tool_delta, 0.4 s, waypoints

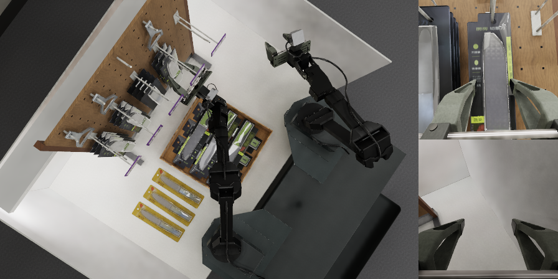R 249 1164 421, -41 56 72, 89 9 44, 68. L -111 1084 287, -71 -48 51, 58 1 81, 54. Camera 1436, 0 100 5, 100 0 0

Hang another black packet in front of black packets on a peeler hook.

R499500500501500500501 L508500481500501500501
